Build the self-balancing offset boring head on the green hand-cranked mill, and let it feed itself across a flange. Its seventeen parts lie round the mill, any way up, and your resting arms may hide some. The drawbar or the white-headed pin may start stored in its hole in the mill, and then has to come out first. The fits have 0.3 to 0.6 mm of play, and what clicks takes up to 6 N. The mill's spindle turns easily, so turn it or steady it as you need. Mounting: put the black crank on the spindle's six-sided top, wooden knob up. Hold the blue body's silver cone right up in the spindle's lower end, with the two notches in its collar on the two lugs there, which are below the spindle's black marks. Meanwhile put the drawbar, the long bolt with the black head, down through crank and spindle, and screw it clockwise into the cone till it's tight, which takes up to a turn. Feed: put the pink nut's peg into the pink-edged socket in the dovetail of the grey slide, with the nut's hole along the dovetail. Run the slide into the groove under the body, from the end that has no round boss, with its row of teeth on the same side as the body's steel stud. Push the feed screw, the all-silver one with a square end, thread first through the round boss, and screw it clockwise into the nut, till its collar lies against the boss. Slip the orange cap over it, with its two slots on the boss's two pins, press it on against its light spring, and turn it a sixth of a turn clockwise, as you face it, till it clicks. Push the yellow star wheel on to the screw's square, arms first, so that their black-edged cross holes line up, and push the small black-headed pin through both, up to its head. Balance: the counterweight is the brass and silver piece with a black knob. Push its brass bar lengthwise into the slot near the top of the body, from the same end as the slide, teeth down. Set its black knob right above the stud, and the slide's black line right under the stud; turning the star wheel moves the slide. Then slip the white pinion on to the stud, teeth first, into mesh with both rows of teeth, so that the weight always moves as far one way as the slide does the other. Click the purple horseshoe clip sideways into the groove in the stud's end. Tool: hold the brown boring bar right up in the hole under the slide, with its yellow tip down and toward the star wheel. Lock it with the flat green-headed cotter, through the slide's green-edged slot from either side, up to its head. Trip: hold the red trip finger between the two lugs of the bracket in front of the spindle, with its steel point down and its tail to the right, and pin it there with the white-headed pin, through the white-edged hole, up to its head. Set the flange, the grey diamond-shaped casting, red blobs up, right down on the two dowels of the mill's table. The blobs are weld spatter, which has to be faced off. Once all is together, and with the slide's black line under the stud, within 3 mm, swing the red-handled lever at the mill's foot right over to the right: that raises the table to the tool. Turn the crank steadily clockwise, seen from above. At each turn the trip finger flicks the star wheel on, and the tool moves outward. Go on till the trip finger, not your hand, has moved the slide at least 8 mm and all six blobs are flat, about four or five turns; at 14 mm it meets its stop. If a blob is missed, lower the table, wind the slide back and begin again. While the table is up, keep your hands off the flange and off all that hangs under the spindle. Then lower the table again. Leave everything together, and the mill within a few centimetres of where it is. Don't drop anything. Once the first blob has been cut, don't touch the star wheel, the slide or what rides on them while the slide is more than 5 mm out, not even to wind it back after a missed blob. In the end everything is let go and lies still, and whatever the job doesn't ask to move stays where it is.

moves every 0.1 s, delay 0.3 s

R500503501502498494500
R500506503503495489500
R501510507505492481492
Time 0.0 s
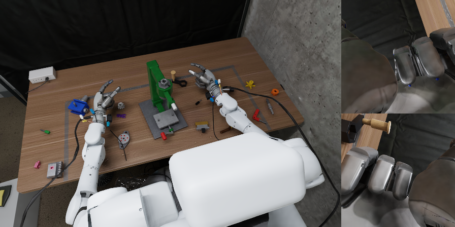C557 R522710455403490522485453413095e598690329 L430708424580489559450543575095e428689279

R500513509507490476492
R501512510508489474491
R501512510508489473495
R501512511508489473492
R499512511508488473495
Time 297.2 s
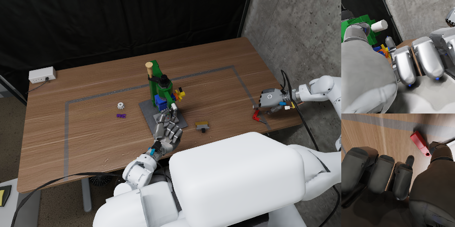C557 R615734407514595527587501451033e639648320 L498682371535439571564571529033e477690227

L505493510
L504493507
L502496503
hold
hold
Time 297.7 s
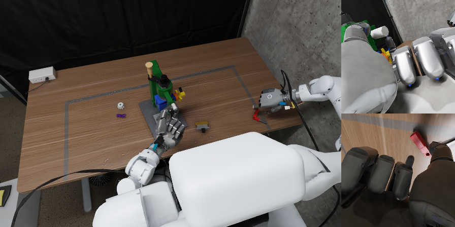C557 R615734407514595527587501451033e639648320 L500680374535439571564571529033e478692231

hold
L500500500500501500468
L500500500500501500468
L499500500500500500493
L499501500500500500493
L499501500500500500493
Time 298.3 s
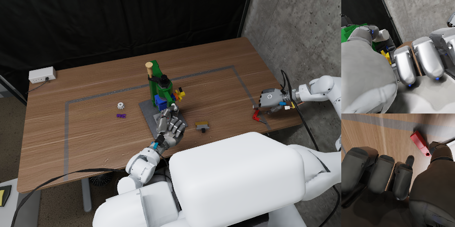C557 R615734407514595527587501451033e639648320 L501680375535439571564571529010e478692231

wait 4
L500500499
L501500499
L501500498
L502500497
L503500495
L503500493
L504500492
L504500491
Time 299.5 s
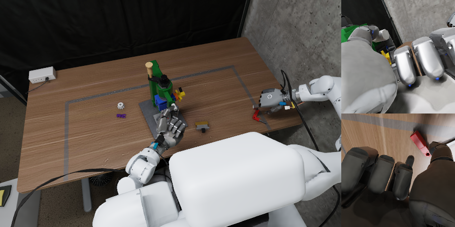C557 R615734407514595527587501451033e639648320 L501679374535439571564571529010e478692231

Re500500500 L503500494e494497492
L503500493
L504500492
L504500491
L504500492
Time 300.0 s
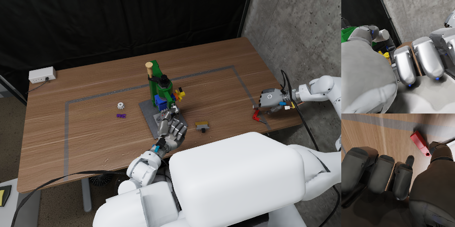C557 R615734407514595527587501451033e639648320 L502680371535439571564571529010e478690227

L504499492
L505498493
L504499494
L504499495
L503499497
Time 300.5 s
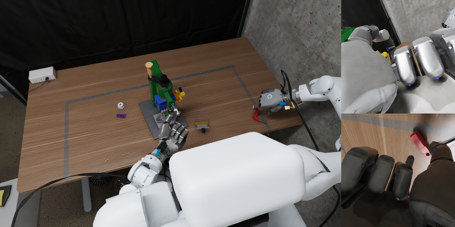C557 R615734407514595527587501451033e639648320 L503680368535439571564571529010e478688224

L502498498
L501498499
L501498499
L501499499
L501499499
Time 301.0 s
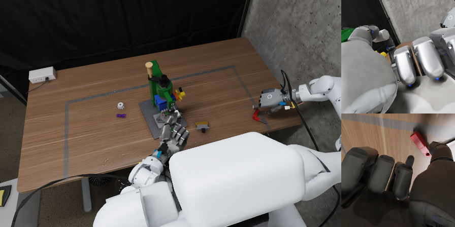C557 R615734407514595527587501451033e638649321 L504680366535439571564571529010e479687222

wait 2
R499507505
R497515511
R498512509
R497510508500501501500
R498511509
R498513508
R498506505
R499505504
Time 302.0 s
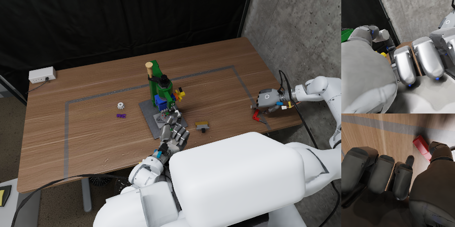C557 R614741411514595527587501451033e636651325 L504680366535439571564571529010e479687222

R501506503
R501508503
R500505502
R500505502
R501506502
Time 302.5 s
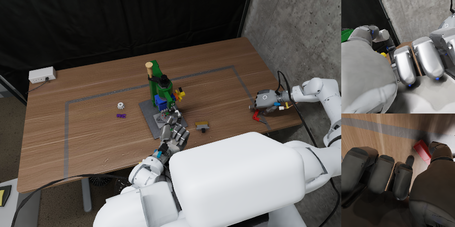C557 R614744413514595527587501451033e635654327 L504679366535439571564571529010e479687222

R502508502
R501505501
hold
hold
hold
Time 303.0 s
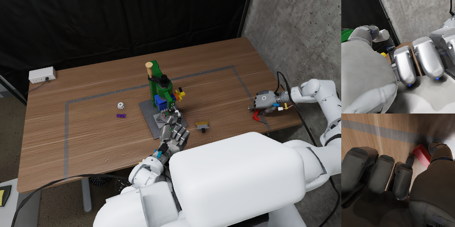C557 R614746414514595527587501451033e633655328 L504679366535439571564571529010e479687222

hold
R500500500500501500465
R500500500500501500465
R500500499500500500491
R499500499500500501491
R499500499500500500491
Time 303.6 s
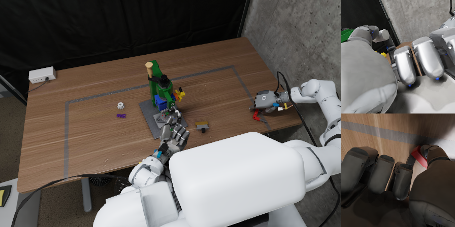C557 R614746414514595527586501450012e633655328 L504679366535439571564571529010e479687222

hold
hold
hold
hold
hold
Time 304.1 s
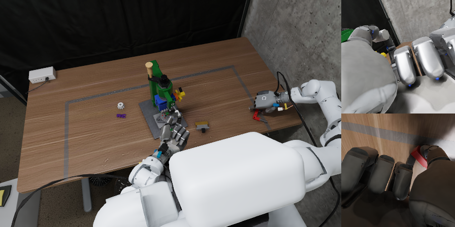C557 R614746414514595527586502450012e634654327 L504679366535439571564571529010e479687222

hold
R500487500
R501475501
R486461499506502505491
R470456494512504511491
R459462483516505515491
R453468478518507517491
R448468477519508519491
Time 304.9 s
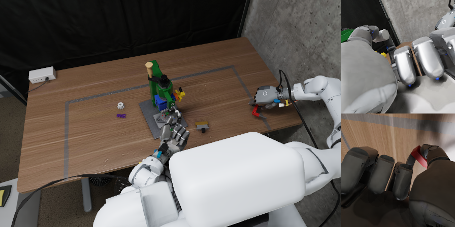C557 R606732415507594535584513448012e636655318 L504679366535439571564571529010e479687222

R446464480519508520491
R444463482519507520491e480531437
R442464483519507520491e474528444
R440466481519507520491
R438467480519507521491
